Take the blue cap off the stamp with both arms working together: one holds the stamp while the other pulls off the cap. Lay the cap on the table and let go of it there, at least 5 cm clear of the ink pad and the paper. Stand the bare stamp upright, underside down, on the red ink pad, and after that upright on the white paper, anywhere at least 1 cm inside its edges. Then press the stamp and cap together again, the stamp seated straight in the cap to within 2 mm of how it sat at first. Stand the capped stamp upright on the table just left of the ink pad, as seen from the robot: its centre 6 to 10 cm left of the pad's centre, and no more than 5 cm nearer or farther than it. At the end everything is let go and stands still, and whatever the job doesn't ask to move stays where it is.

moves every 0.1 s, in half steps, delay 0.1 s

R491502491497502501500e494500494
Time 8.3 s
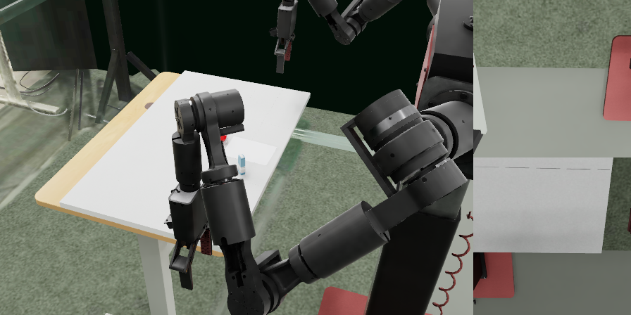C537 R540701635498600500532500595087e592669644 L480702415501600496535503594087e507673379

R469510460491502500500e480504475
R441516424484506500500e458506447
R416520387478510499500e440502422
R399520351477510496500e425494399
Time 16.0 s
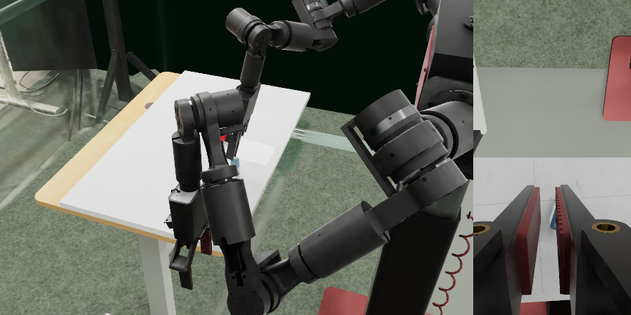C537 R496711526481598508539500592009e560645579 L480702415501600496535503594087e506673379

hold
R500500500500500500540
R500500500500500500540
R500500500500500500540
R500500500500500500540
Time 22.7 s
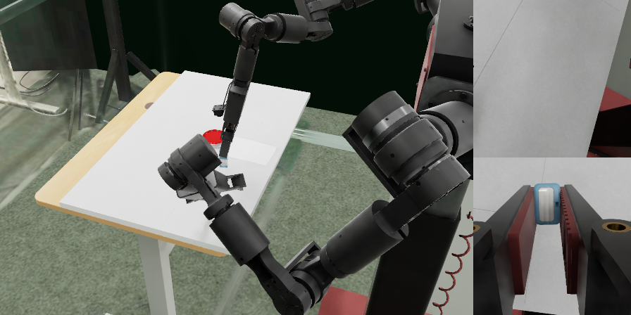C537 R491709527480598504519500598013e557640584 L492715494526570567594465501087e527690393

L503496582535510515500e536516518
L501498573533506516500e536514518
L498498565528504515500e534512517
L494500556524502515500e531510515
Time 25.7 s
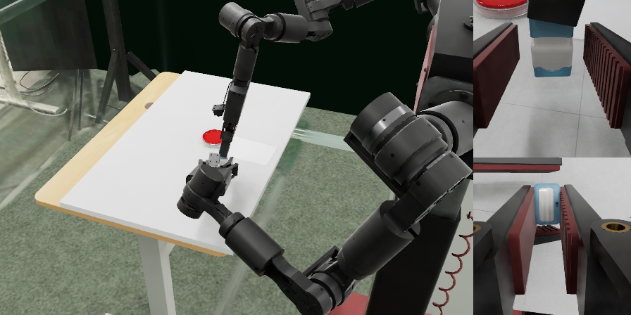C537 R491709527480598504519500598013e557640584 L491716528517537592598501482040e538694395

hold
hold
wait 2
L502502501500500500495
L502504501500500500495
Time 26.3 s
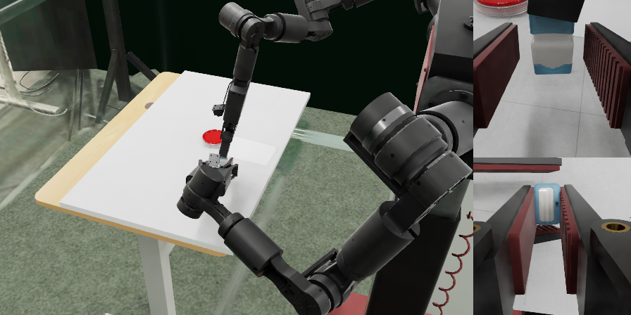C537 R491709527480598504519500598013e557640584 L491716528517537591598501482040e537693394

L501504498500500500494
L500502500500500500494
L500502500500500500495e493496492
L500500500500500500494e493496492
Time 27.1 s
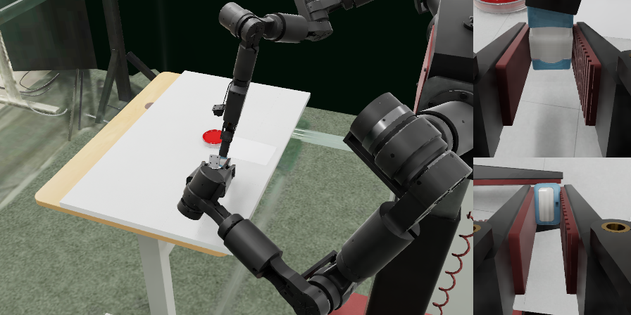C537 R491709527480598504519500598013e557640584 L491717528517537591598500482024e536693393

L500500500500500500495
L500504500500500500495
R500498500 L500510500500500500507
R501494498 L500512500
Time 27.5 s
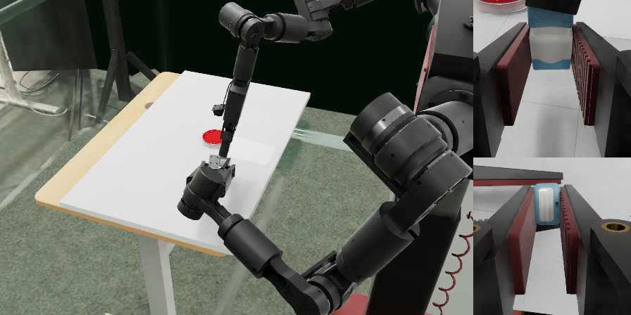C537 R491709527480598504519499598013e557640584 L491717528517537592598500482023e536693393

R500494500 L500514500
R500494500 L500516500
R499492497 L499518497e492496489
R500492496 L497520496e491496488
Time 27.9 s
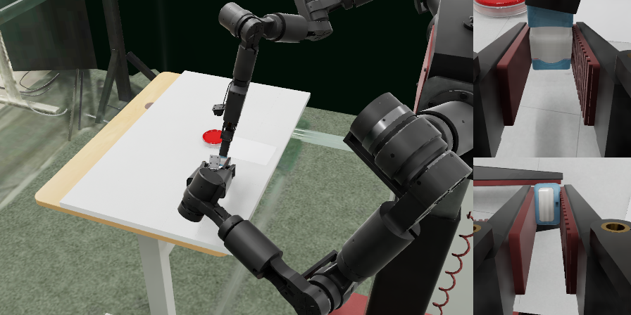C537 R491709529480598505519498598013e557639585 L491717530517535592598500482023e537693394

R500490496 L498522495
R500490496 L498522495
R498490495 L498522495
R498492495 L499522493
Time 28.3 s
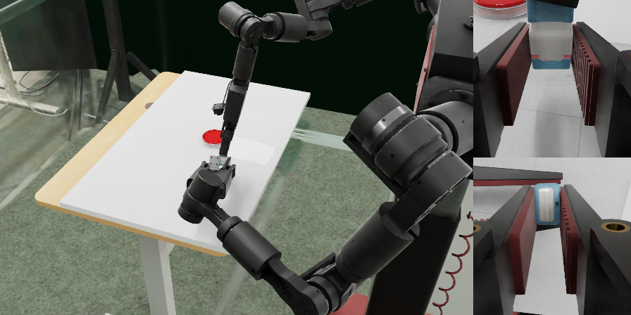C537 R491709529481598506519498598013e557639585 L491718530517534593598500482023e536693393

R498490495 L499522493
R500490496 L499522493
R500492496 L498522495
R498492495 L498522495e492496489
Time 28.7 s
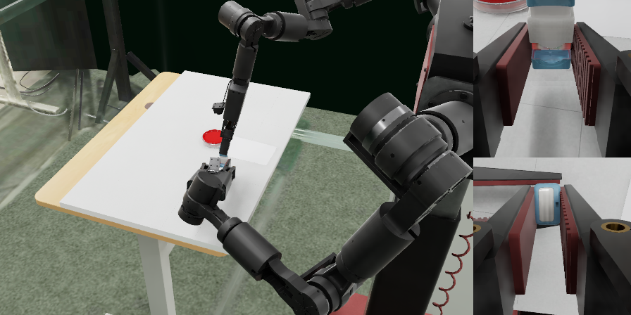C537 R491708529481598506519498598013e556639585 L491720530517534593598501482024e536693393

R498492495 L498520495e491496488
R498492495 L498518492
R500492496 L499516493
L502508496
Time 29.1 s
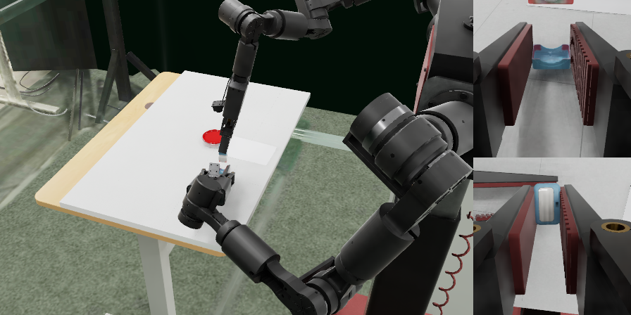C537 R491706528480598505519499598013e556638584 L490724529516536592598500482023e535692391

R499500502 L500504500
L500506500
R500500500 L500504500
R502498501 L500504500
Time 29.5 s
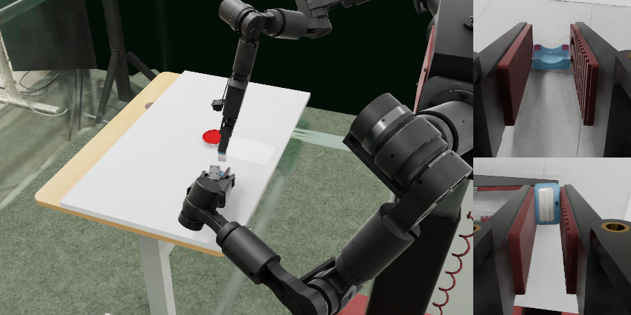C537 R490705528479598505519499598013e556638584 L491725528517537592598500482023e535692391

L500506500
R500498500 L500506500
hold
hold
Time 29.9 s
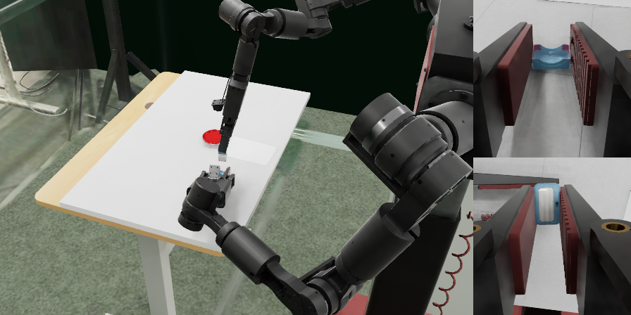C537 R490705528480598505519499598013e556638584 L490725529517536592598500482023e535692391

hold
hold
L500502500500500500524
L500502500500500500524
L500502500500500500518
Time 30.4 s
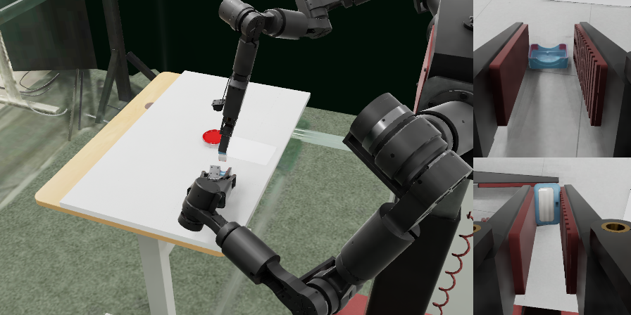C537 R491705528480598505519499598013e556638584 L491726529517536592598500482027e535692391

L500500500500500500505
L498494495
L499492490
L498486487
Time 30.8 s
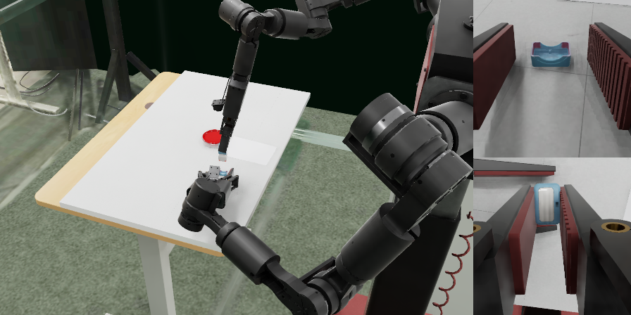C537 R491705528480598505519499598013e556638584 L491726528517536592598500482044e535692391

L497484485
L495482484
L495482484
L495480484
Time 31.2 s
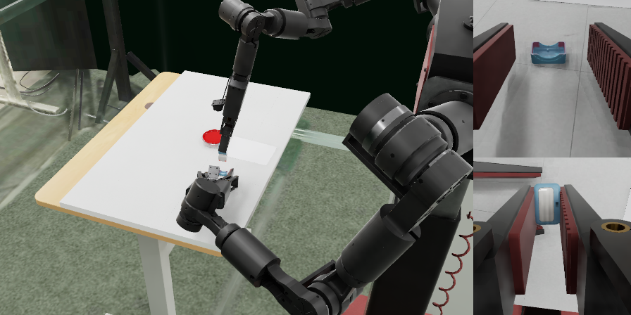C537 R491705528480598505519499598013e556638584 L490724525517537591598500482044e535692389

L495480484
L495482484
L497482485
L498480483
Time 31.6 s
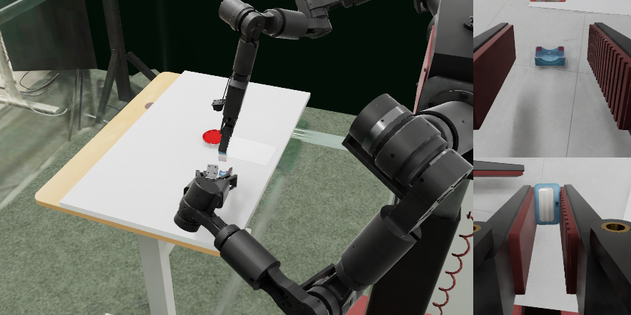C537 R491705528480598505519499598013e556638584 L490720522517537591598501482044e535692386

L495480484
L495482484
L495482484
L498488492
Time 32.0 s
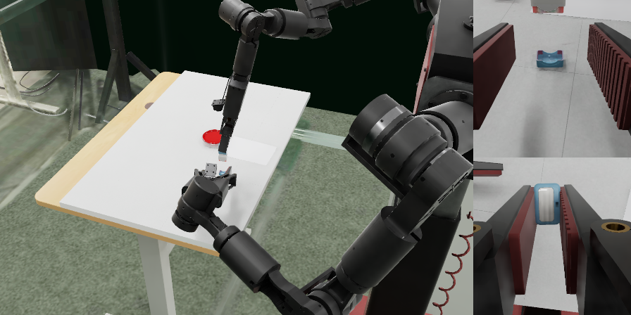C537 R491705528480598505519499598013e556638584 L489716518517537591598501482044e534691383

L499496497
hold
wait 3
R491504525e498506520
R473512586498500499490e498516570
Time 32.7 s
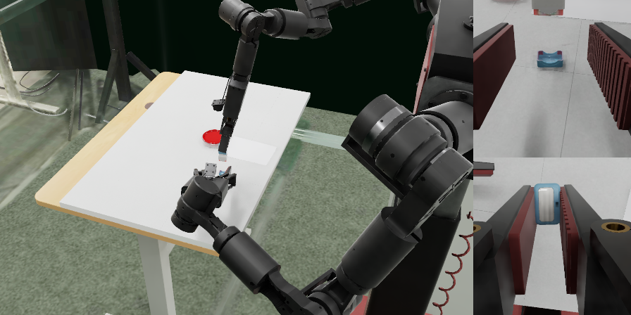C537 R491705528480598505519499598013e556638584 L489715517517537591598500482044e534691382

R462520657e505524624
R465526700e516526653
R478520693e526520644
R491512637504504502490e523512599
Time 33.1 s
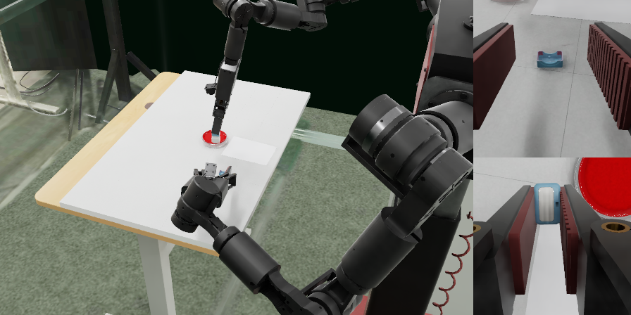C537 R484708558480598504518500598013e557641606 L489715517517537591598500482044e534691382

R498506561e513504543
R500502512
hold
hold
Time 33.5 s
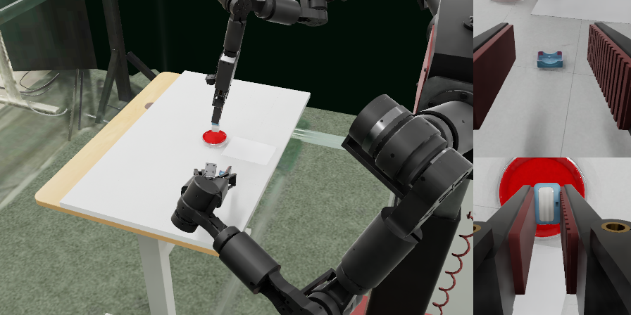C537 R484710571480598505520499598013e560643617 L489715517517537591598500482044e534691382

hold
R500508496500500500507
R499514490
R500520491
R500522496
R499514497
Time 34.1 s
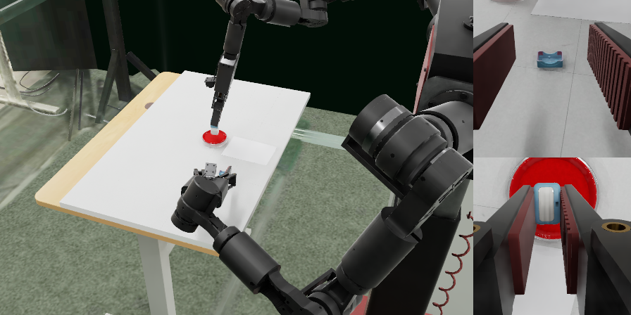C537 R483711569479598504519500598013e560643616 L489715517517537591598500482044e534691382

R500510500
R500508500
R500508500
R500508500
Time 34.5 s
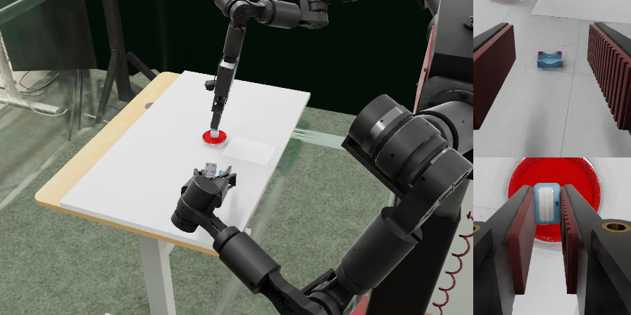C537 R483714569479598504519500598013e560644616 L489715517517537591598500482044e534691382

R500508500
R502508501
R502508501
R500506500
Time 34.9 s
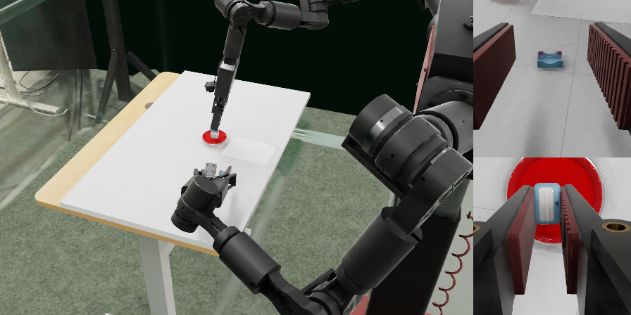C537 R483715569479598504519500598013e561645616 L489715517517537591598500482044e534691382

hold
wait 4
R500494500
R500488500
R500484500
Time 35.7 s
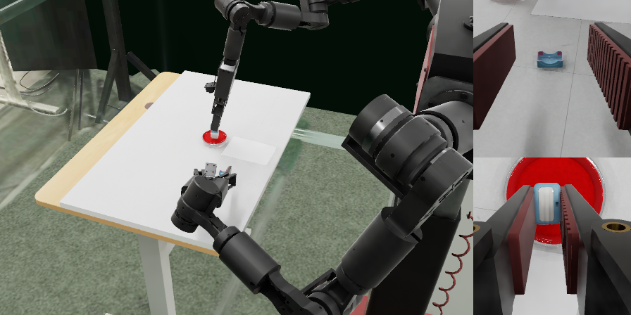C537 R483715568479598505519500598013e561645616 L489715517517537591598500482044e534691382

R499482502
R499478502
R498476499
R498474499
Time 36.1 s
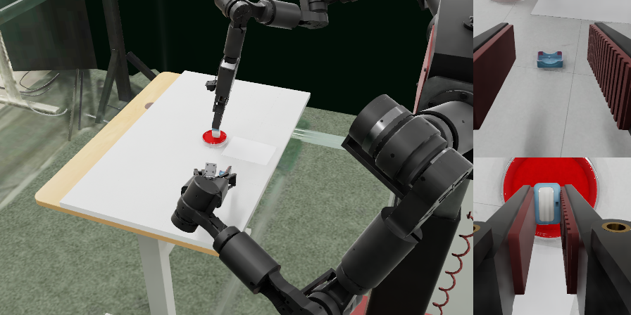C537 R484713569480598505519499598013e560644616 L489715517517537591598500482044e534691382

R498474499
R498484499
R500494500
hold
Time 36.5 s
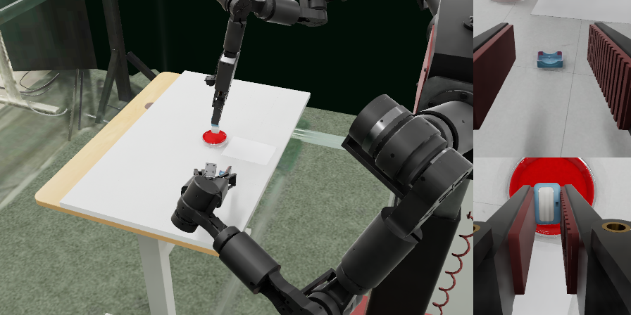C537 R484709569480598505519499598013e559642615 L489715517517537591598500482044e534691382

hold
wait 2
R513502489e504506502
R550508468e510522503
R591514447e519538503
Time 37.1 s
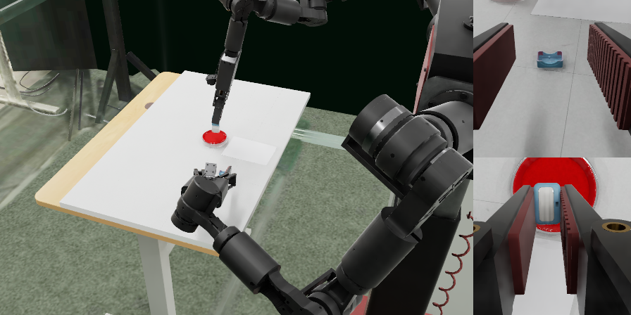C537 R484709568479598505520499598013e559642616 L489715517517537591598500482044e534691382

R618520439e523546504
R612518445e521542503
R580512466e517530502
R535504487e508514502
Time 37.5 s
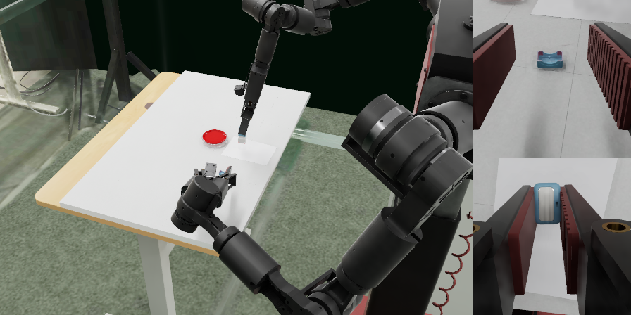C537 R506711557479598505520499598013e563650616 L489715517517537591598500482044e534691382

R508502498
hold
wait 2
R500508500
R500516500
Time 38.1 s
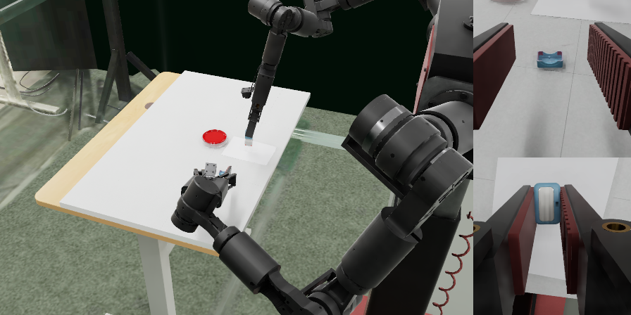C537 R509712556479598505519499598013e564652616 L489715517517537591598500482044e534691382

R500520500
R501520498
R502516501
R502510501
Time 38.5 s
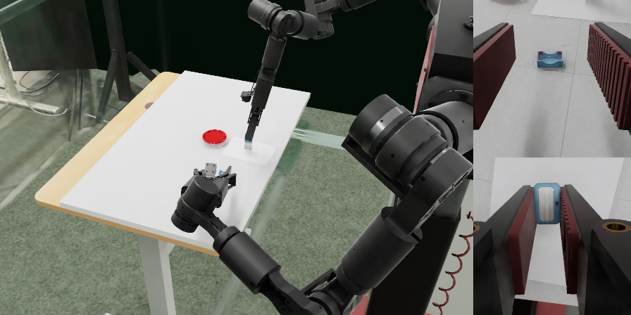C537 R509715555479598505519500598013e565653616 L489715517517537591598500482044e534691382

R500508500
R500508500
R500508500
R500508500
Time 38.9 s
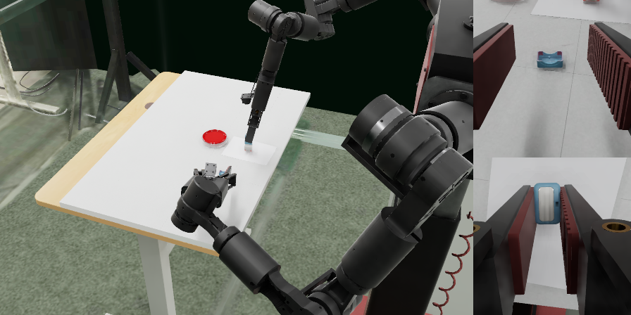C537 R509717555479598505519500598013e566654617 L489715517517537591598500482044e534691382

R500508500
R500508500
R500506500
hold
